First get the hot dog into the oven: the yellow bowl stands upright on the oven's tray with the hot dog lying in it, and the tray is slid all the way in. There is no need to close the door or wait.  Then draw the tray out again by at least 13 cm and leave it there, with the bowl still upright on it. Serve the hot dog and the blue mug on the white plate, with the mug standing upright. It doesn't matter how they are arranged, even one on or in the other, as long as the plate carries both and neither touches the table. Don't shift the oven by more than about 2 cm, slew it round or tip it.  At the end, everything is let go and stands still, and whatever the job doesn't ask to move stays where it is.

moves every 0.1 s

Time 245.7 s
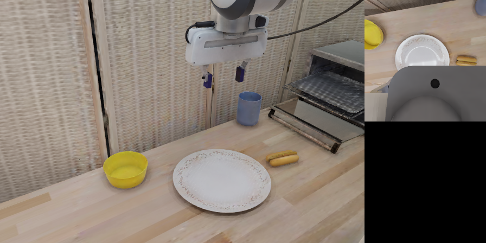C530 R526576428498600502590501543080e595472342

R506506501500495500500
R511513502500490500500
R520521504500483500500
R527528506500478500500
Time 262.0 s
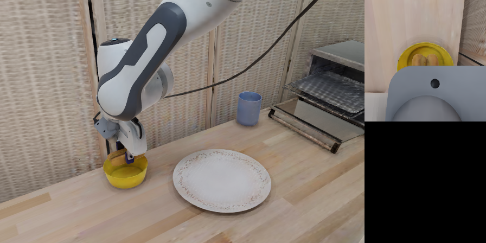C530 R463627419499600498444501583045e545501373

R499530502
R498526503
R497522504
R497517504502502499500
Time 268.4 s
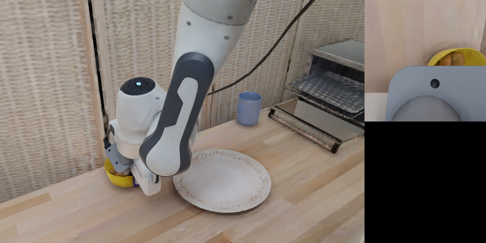C530 R470638408488597520446477581008e540501364

R501499499499500500487
hold
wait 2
R502487500
R503474500
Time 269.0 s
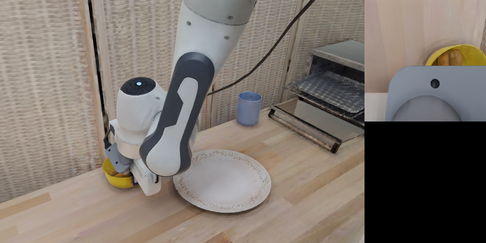C530 R470638409487597520446477581002e541500364

R512460505
R523450508
R536454513
R545462515
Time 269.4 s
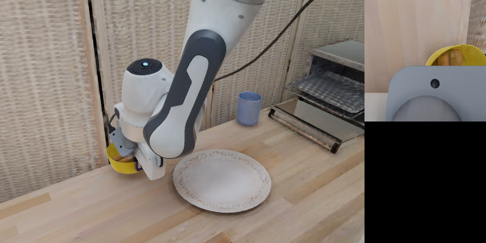C530 R474628413487597520448476582002e547494364

R548472514
R548478513
R547480513
R543481513
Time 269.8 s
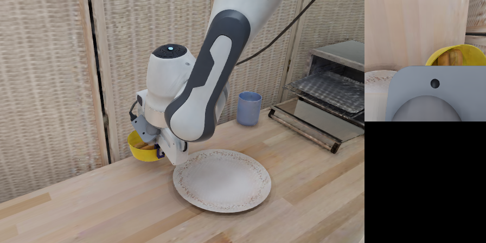C530 R487623419489597519448477583002e556488365

R531484508
R526484506
R521486504
R520487505
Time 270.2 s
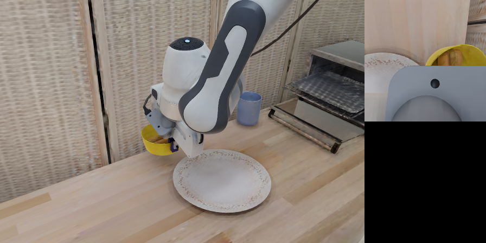C530 R495621422489598519448478583002e561485366

R518487505
R516488505
R513488503
R511489502
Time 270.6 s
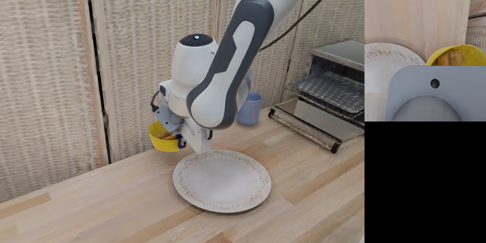C530 R500620424489598519448478582002e564484366

R510489502
R509490502
R509490503
R507491501
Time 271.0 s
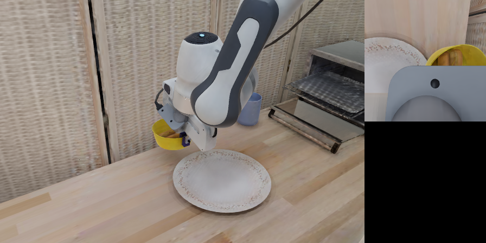C530 R503619425489598519447478582002e566483366

R504491500
R502492499
R501492499
R500492499
R501492499
R501492499
R501492499
R501492499
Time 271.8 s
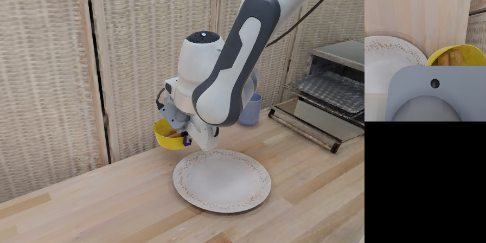C530 R503618425489598519447478582002e567483366

R501493499
R501493499
R501495499
R501497499
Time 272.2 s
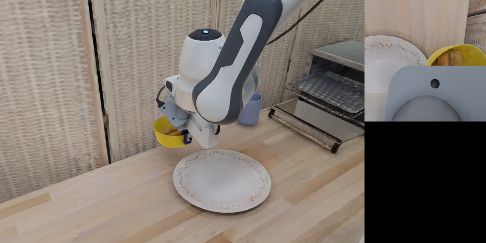C530 R503617425488597519447478581002e568482366

hold
hold
hold
hold
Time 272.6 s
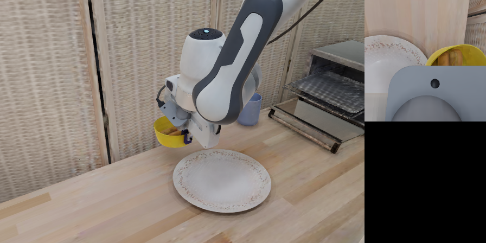C530 R503617425488597519446478581002e568482366

hold
hold
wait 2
R512497507
R525493513
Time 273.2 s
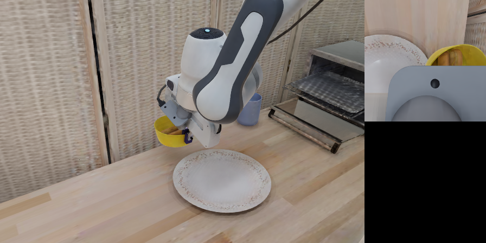C530 R505616426488597519446478581002e569482366

R536489518
R542487520
R544486519
R532489512
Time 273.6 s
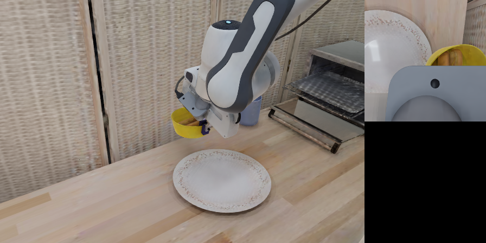C530 R517613433488597519447478582002e575479365

R531489511
R531490512
R536489515501500499499
R530491513
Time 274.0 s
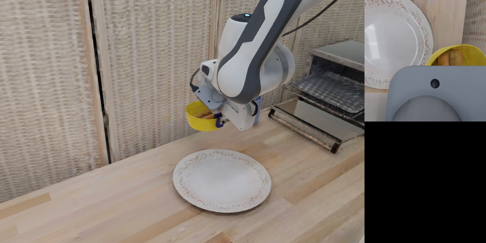C530 R527611437488597520447477581002e580478364

R532491513
R534491514
R539491517
R531493514
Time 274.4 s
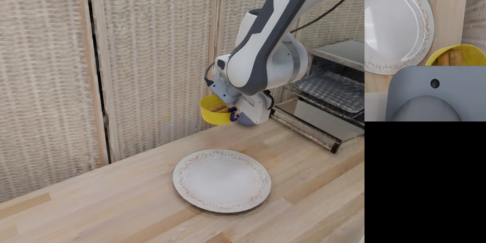C530 R537608442488597521447476581002e584477363

R532493515
R534493515500500498499
R539492518
R532493515
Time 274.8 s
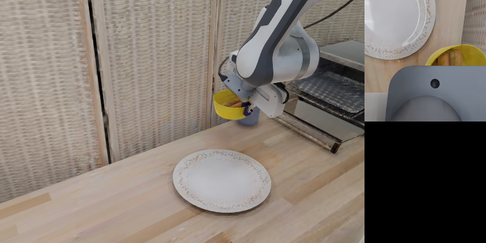C530 R547607447489597522447476581002e586476362

R534493515
R535493516
R539493519500500499499
R531494516
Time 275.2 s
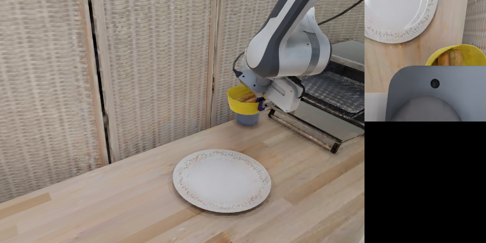C530 R558605452489597523447475581002e589476362

R532493518
R533493520
R538492524499500499499
R531493521
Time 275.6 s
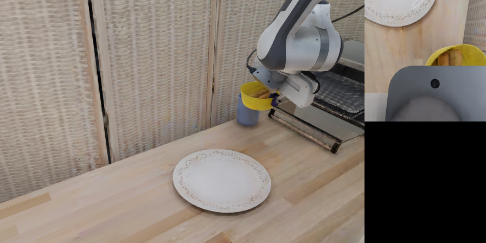C530 R569604456490597524446475581002e591475362

R532493522
R533493523499500499499
R538493525
R530495522
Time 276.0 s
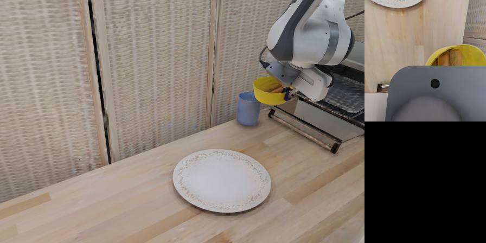C530 R579601461491597524446475580002e593475362

R532496523499500499499
R534497525
R539498528
R543500531499500499499
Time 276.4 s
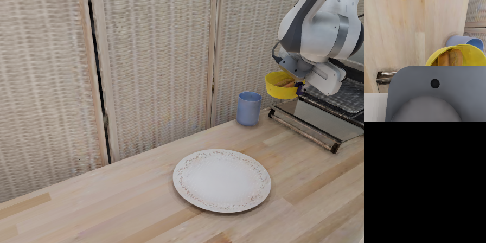C530 R590599466491596525446474580002e595476364

R544501533
R541503532
R540504533
R541505534
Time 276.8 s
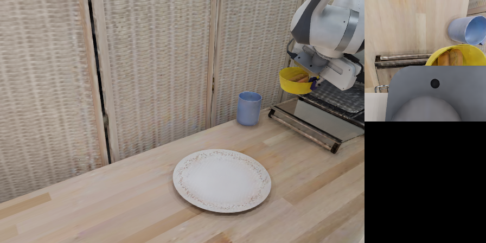C530 R602598473492596526446474580002e597477368

R537506532
R538507533
R539508534
R534508531
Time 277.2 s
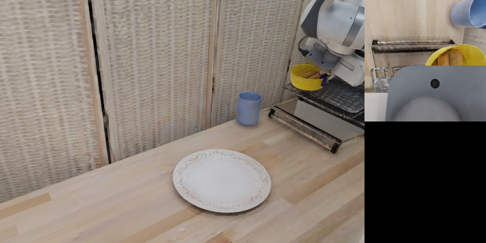C530 R613598480492596526446474580002e598479373

R536509533
R536509533
R533509531
R531512529
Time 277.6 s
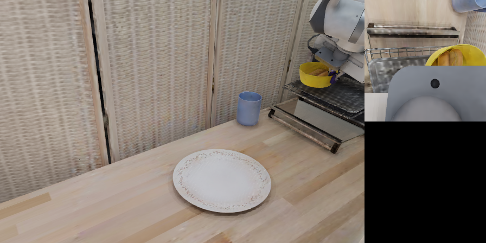C530 R622598486492596526446474580002e600482379

R527514526
R523515523
R519514521
R513515517
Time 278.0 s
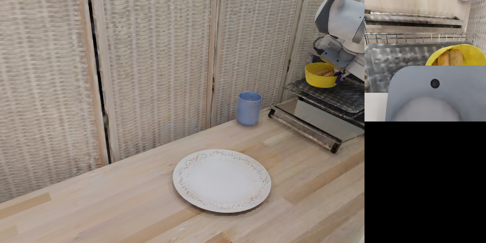C530 R629600491492596526446474580002e602485384

R508516513
R505517510
R503515509
R503515509
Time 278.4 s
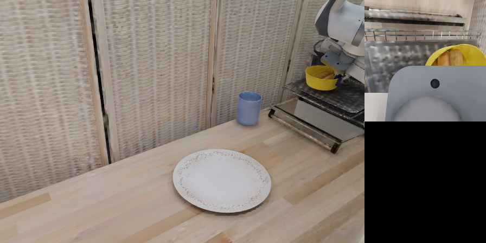C530 R629603491492596525446475580002e602487386

R503515509
R503516509
R503514509
R504511510
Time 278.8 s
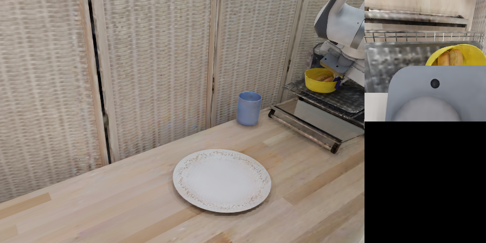C530 R629605491491597524446475580002e603488387

R504509510
R504507510
R504507510
R504507510
R504508509
R503508509
R503508509
R503508509
R504508509
R504507509
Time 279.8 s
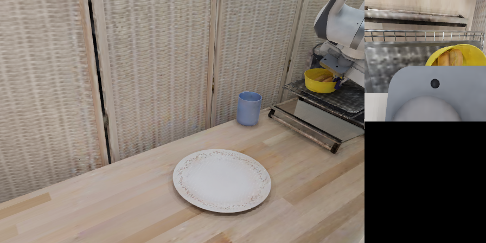C530 R629606492491597524446475580002e603488388

R504507508
R503506507
R503505506
R502504506
R502504506
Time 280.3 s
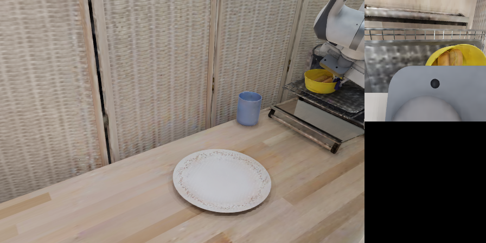C530 R630606492491597524446475580002e603489389

R502504506
R502504505
R502503504
R501503504
R501503504
R501503504
R501503503
R501503503
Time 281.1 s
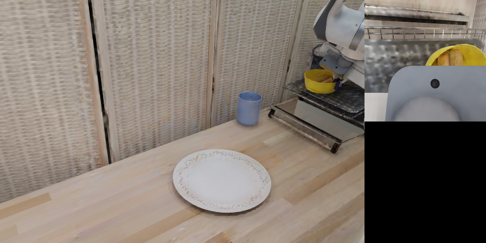C530 R630607493492597524446475580002e603489389

R501502503
R501502503
R501501503
R501502502
R501502502500500499523
R501502502500500499523
